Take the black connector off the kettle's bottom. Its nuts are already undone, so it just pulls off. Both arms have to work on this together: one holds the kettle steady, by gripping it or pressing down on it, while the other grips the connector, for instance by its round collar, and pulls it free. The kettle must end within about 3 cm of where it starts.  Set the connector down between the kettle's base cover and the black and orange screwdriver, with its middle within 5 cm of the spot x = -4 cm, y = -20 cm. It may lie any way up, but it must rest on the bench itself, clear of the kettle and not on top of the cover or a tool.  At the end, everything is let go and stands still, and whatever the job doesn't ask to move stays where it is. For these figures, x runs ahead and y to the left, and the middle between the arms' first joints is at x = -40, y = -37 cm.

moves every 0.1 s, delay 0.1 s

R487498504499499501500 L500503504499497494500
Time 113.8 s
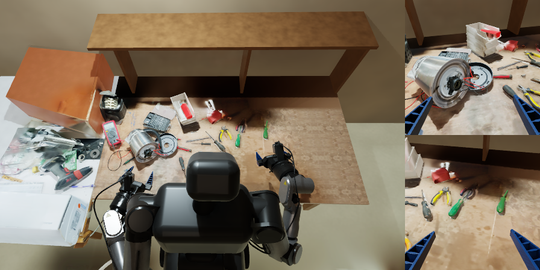C562 R570789380479557580597502524101e570777268 L414792359528527592596497472101e424757238

R475496509498498503500 L499507507498494488500
R459492515498496505496e514501520 L500510511497491482500e491501503
R452491517497495505500e519500526 L500512514497489478500e488500503
R447490517497494504495 L502514513496489478500
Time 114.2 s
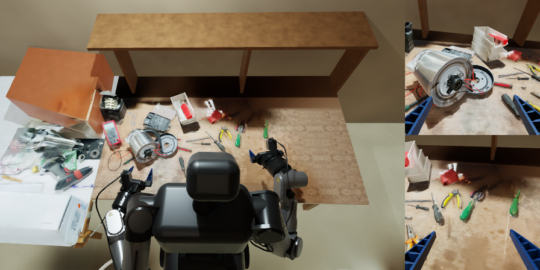C562 R558788384474559577596509525099e572778275 L413795362523524594596477483101e423758239

R447489518497494505500 L501514514496489478500
R446488519497494506495e512500544 L501513514496489478500
R447489520497495506500e513496545 L501514514496489477500
R448491518497494504495 L502514514497489477500
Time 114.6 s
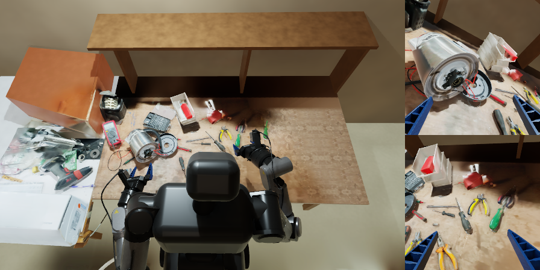C562 R539785389466561572594518529094e575779289 L412800367514523596586449499101e421760241

R447490518497494505500 L501514515496489477500e489506509
R446489518497494506500e495494548 L502514515496489477494e485505510
R446489518497495505500e497490547 L504515514496490478494
R449490518497495504495 L504516514496490478487
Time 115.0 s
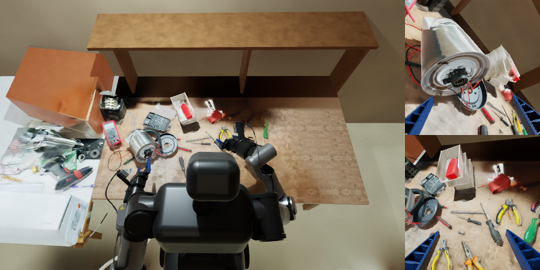C562 R515782397455562564589529534089e572778310 L411807374504524597559421517098e417764246

R447489518497494505495 L503515515496490478489
R447489518497495506494e484487540 L503515515495490478483
R447489517497496506500e487483539 L504515514495491479487
R452491516497495504500 L505512511497494484487
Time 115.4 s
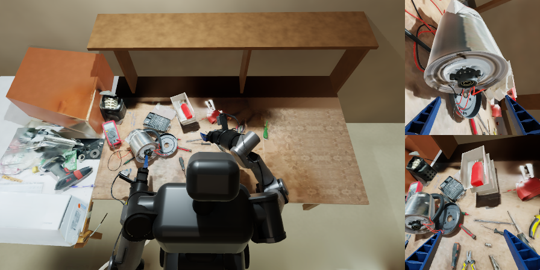C562 R493778403447562558585538538082e565774326 L411813380497529596526408529078e414768251

R454491515497495504500 L504509508498496489492
R465492511498497504500 L502505504499498495500
R476494507499498503500e501485518 L502501501
R488498503e509487512
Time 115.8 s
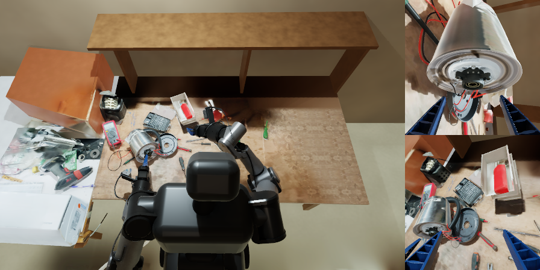C562 R477775408440560553580544540082e557770336 L412816382496532595512406532068e413770254

hold
hold
hold
hold
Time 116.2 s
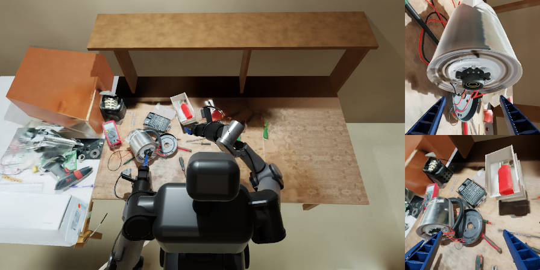C562 R475775408440560552580544541082e559767339 L412816382496532595512406532068e413770254

R494500499499499501500e499498502
R478502496498496503500e495496506
R457505492497492505500e489492511
R438509486495490506500e483489516
R428513481493489507500e478485519
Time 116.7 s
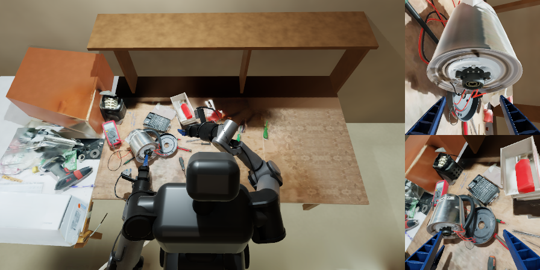C562 R463776406433559545574551544082e556765342 L412816382496532595512406532068e413770254

R425518476492489506500e475482520
R429525476492490505500e473479520
R436529479493492504500e472476519
R450533488494496501500e471475518
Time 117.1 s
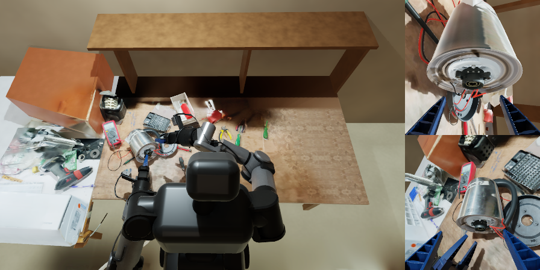C562 R433785396422556528562563547082e546757349 L412816382496532595512406532068e413770254

R462533497496499500500e471474515
R473529508499501500500e473474512
R484523519502503499500e475476509
R492515526504504499500e478478507
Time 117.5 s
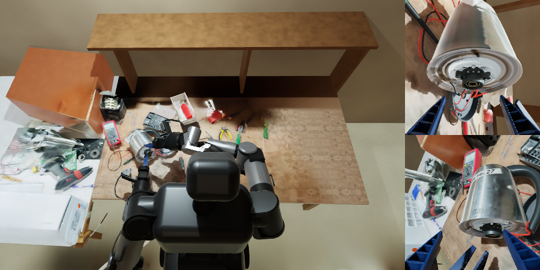C562 R419797396421555525560567543082e535747354 L412816382496532595512406532068e413770254

R497507526505504499500e482482505
R500502523505503500500e487487503
R499499514504501500500e492492501
R499500505e496497500
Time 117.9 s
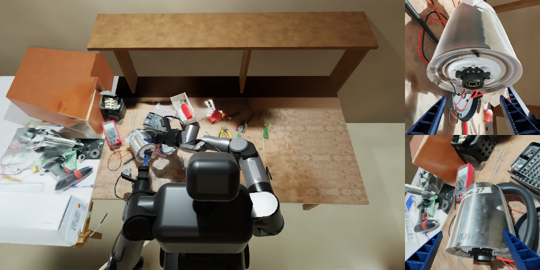C562 R418799406422553532562565543082e529741356 L412816382496532595512406532068e413770254

R497500499
R498500498
R498500498
R499500498
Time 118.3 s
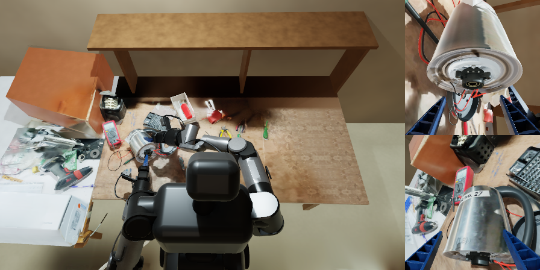C562 R417799407422553533563565544082e528740356 L412816382496532595512406532068e413770254

R499500498
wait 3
R498504498 L499503510
R496509497 L499506519
R495512496 L499506523500499499500
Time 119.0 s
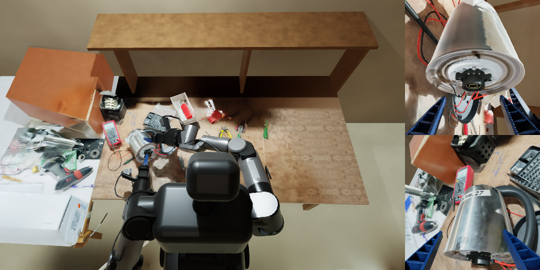C562 R417800407422553533563564544082e527741355 L412817385496532595512406532068e412771256

R496512496e495518492 L499507522
R497511497e496520491 L500505517
R496511497497502502500 L499503512
R497509497 L499502506
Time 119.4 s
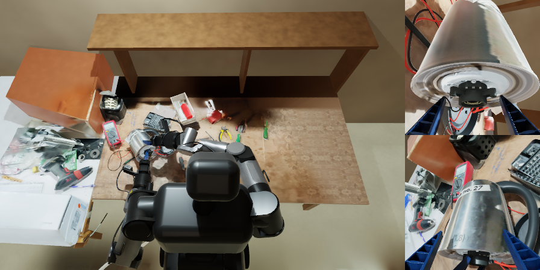C562 R415805405422553533563564544082e525746353 L411820392495532595511406532068e410775263

R497507497 L499501502
R499504499
R500502499
hold
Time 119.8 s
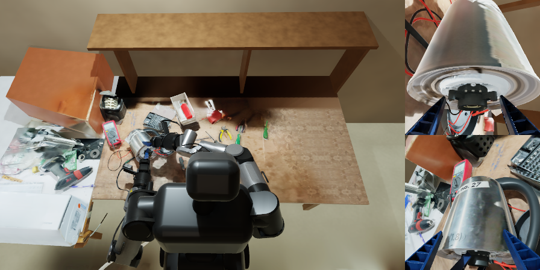C562 R414807405422553533563565543082e524747352 L411820393495532595511406532068e409775264

hold
L500500500500500500460
L500500500500500500460
L500500500500500500460
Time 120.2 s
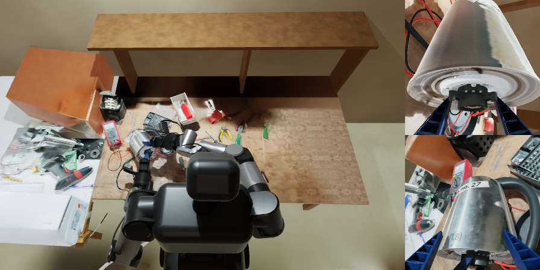C562 R414807404422553533563565543082e524747352 L411820393495532595511406532047e409775264

L500500500500500500461
L500500500500500500461
L500500500500500500461
hold
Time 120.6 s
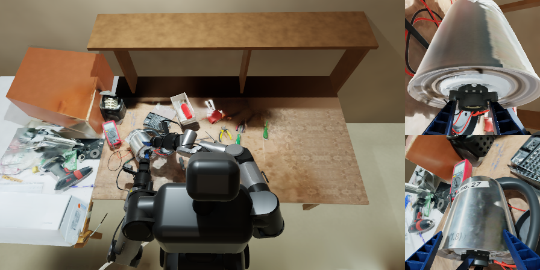C562 R414807404422553533563565543081e524748351 L411820393495532595511406532040e409775264

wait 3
R500502500
R500505500
R500507500
R499507499
R499505498
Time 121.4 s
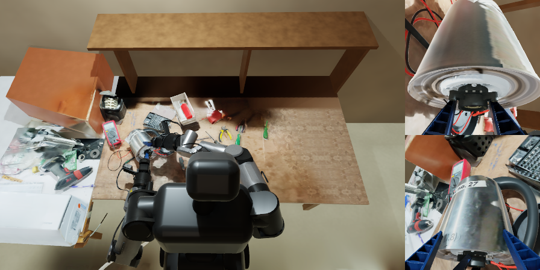C562 R415808405422553533563565543081e523748351 L411820393495532595511406532040e409775264

R499504498
R499504498
R499504497
R499504497
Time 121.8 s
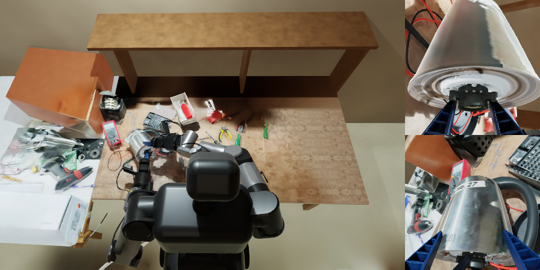C562 R414809405422552533562566543082e523748351 L411820393495532595511406532040e409775264

R499505497
R500505497
R500505497
R500505497
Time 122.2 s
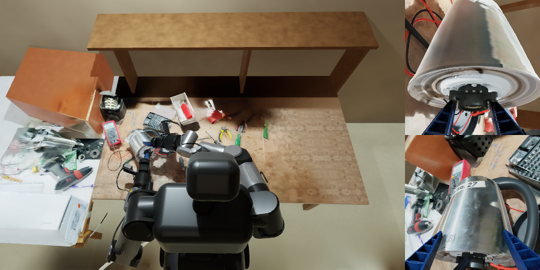C562 R414809405422552534562566543082e523748351 L411820393495532595511406532040e409775264

R500505497
R500505497
R500505496
R500505496
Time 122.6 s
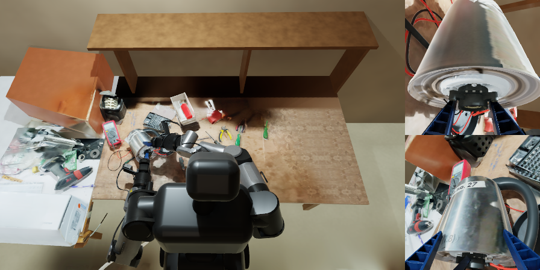C562 R414809405422552534562566543082e522748351 L411820393495532595511406532040e409775264

R500505497
R500505497
R500505496 L501499499
R500505496 L502499497
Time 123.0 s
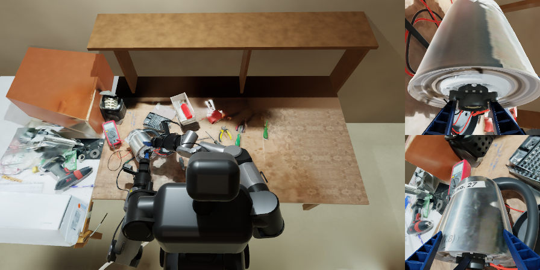C562 R414809405422552534562566543082e522748351 L411820393495532595511406532040e409775264

R500505496 L503499496
R501506497 L504498496
R501506497 L504498495
R501506497e498498500 L501500497e502499497
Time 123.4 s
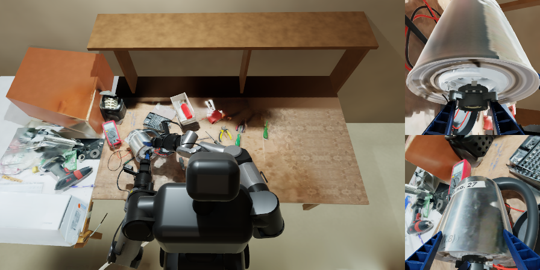C562 R414809405421552533562566543082e522748351 L413819392496531595511406532040e410775263

R501506497 L500501496
R501506498 L503500493
R502506498 L504500490
R502505498 L502500493
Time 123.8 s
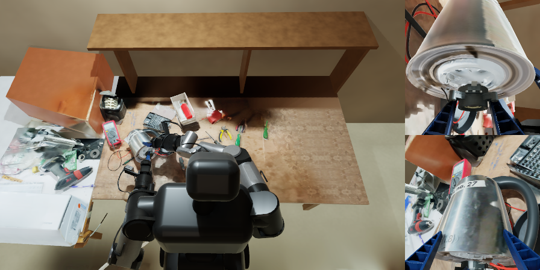C562 R414809405421552533562566543082e522748351 L414819391496531595511406532040e411774262

R502505498 L499501497
R502506498 L499501499
R502506498 L498502499
R502506498 L498502499
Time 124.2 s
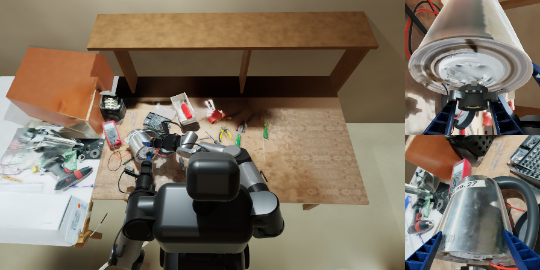C562 R414809405421552533562566543082e522748351 L415818389496531595511406532040e412774260

R502506498 L498502499
R502506498 L498501499
R502506498 L498501499
R502506498
R502507498
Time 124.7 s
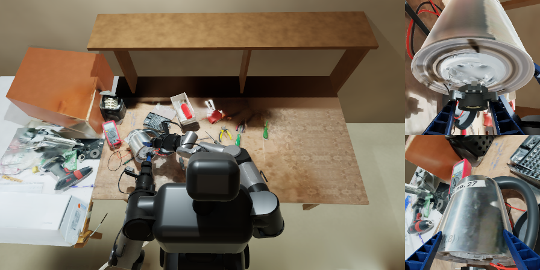C562 R414809405421552533562566543082e523748351 L414819389496532595511406532040e412774260

R508495498 L507499493496498496490
R514484498 L514498486493496491490
R525476502503500497500 L522499487489495486490
R531474502506500497500 L521503491486493483490
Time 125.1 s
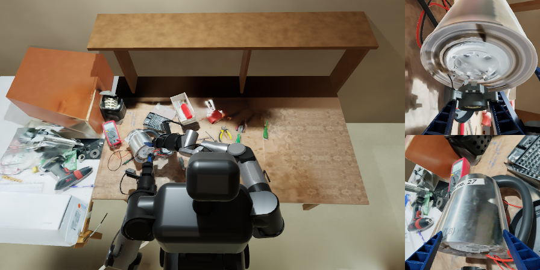C562 R417807404422554533563565542082e527747353 L417818386494537593504407537040e410772259

R541480502508501495500e546517495 L524502498486493481490
R549485501509502494500 L524502500485492481490
R552486501509502494500 L523501501485493481490
R552487501509501494500 L523501501485493480490
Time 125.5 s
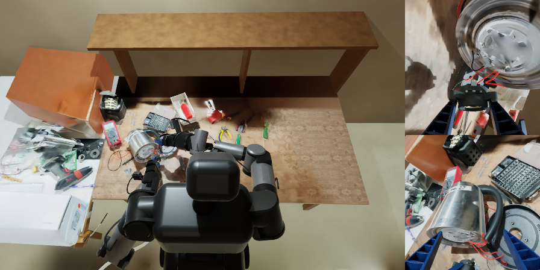C562 R435798405428556541569553550082e547752352 L426822383497560580469424557040e401771266

R551487501510501493500 L521501502485492481490
R552487501511502492500e539510482 L520500503486491482490
R548487501510501494500e535512479 L519502503486491481490
R546489501508502495500 L519505502486491481490
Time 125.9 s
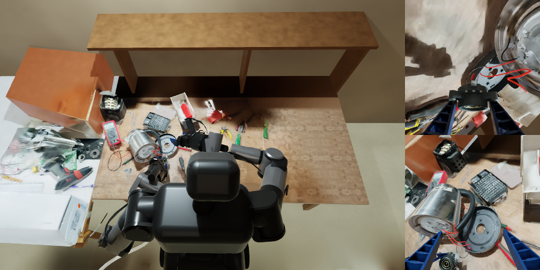C562 R456793405434555550574537557082e564753348 L434824383508576564442451565040e399775277

R536492502506502495500 L516510502485491482490
R524494501505501497500 L516513502485492481490
R513496501503500498500e504514487 L511516503488492484490
R505499501e496519488 L507518502489493487490e510507510
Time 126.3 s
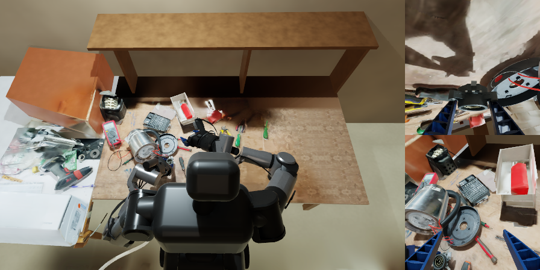C562 R468790406437554556576529558082e573754344 L441828383522584550426481565040e401778285

L504517501492496490490
L501514502495497494490
Re496508496 L500507501498498497490
Re496508496 L502500502
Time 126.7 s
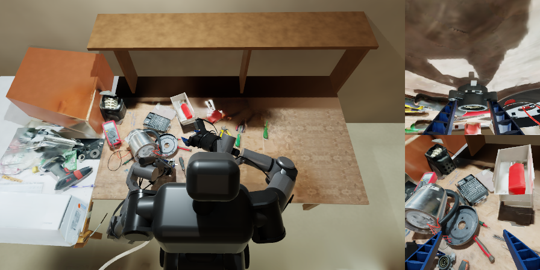C562 R470790406438555556576527559082e573758341 L442836383532585542420500560040e403780288

hold
hold
hold
L501501500
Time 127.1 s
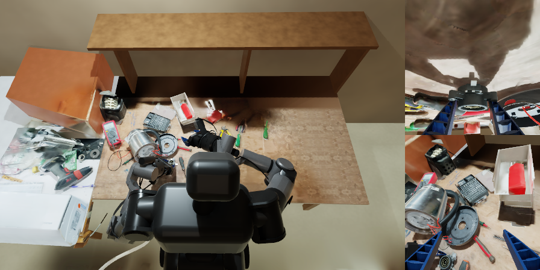C562 R470790406438555556577528558082e572760340 L443836383532585542420500560040e404780288

L501503500
L500504499
L500504499
L501505499
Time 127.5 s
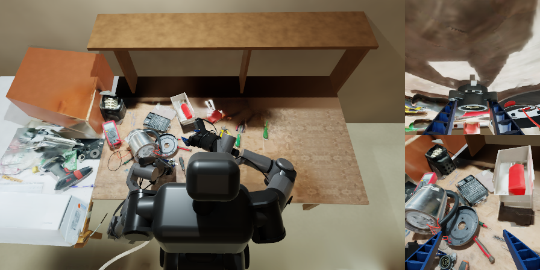C562 R470790406438554556576527558082e572760340 L443837383532585543420500560040e404780288

L501505499
L500500500
L500500500
hold
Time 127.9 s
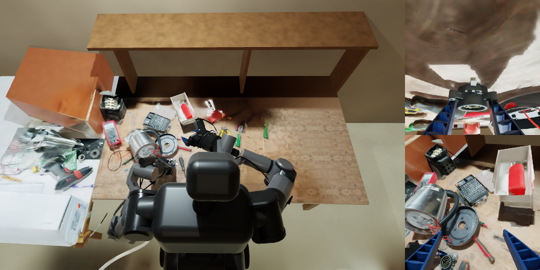C562 R470790406438555556576527558082e572760340 L443837384532584543420500560040e404780288

hold
L500500500501500500523
L500500500501500500523
L500501499500500500519
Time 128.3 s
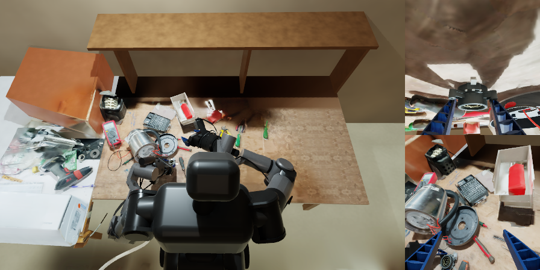C562 R470790406438555556576527558082e572760340 L443837384532584543420500560050e404780288

hold
hold
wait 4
L496488495
L492476490
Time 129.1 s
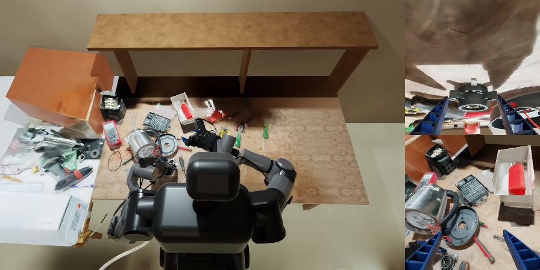C562 R470790406438555556576527558082e572760340 L443837383532584543420500560061e403780288

L488462490
L489454490
L490452493
L491455493
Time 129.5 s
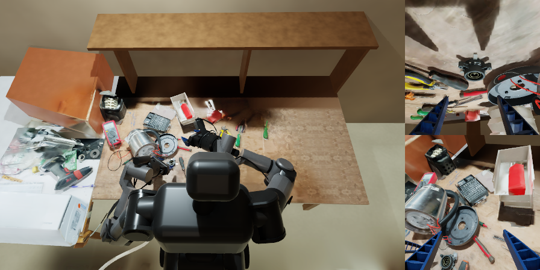C562 R470790406438555556576527558082e572760340 L440823379533584543420501560061e399777286

L493465495
L495474498
L497486500
L499495502
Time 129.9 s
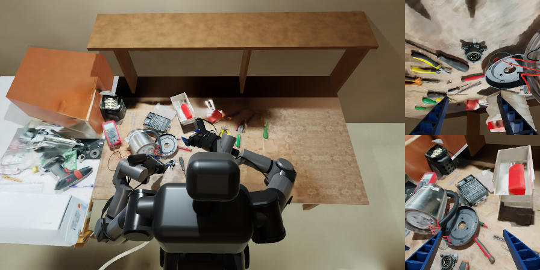C562 R470790406438555556576527558082e572760340 L437809376532584543420501560061e394773287

hold
hold
hold
hold
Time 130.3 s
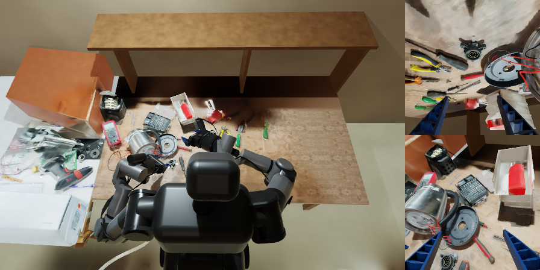C562 R470790406438555556576527558082e572760340 L437808376532584543420500560061e393773287

hold
hold
hold
hold
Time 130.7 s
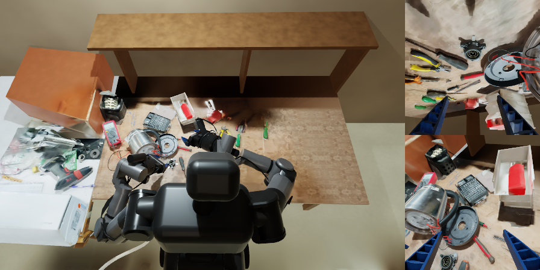C562 R470790406438555556576527558082e572760340 L437808376532584543420500560061e393773287

hold
hold
hold
hold
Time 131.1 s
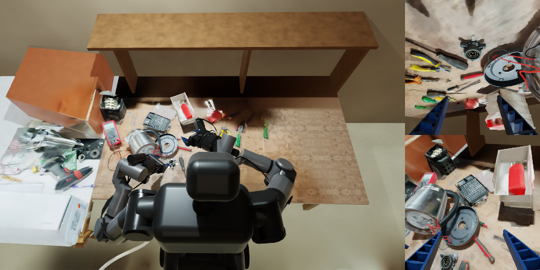C562 R470790406438555556576527558082e572760340 L437808376532584543420500560061e393773287

done
